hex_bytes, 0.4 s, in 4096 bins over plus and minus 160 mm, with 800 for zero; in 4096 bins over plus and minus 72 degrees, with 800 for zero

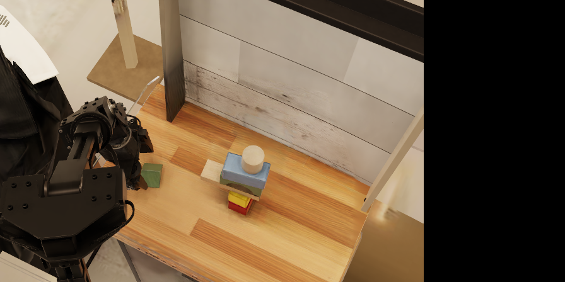R -104 834 363, 23 97 -3, -7 -1 -100, 51. Camera 874, 0 90 44, 100 0 0

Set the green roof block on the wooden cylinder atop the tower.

8318027E77DE693931009
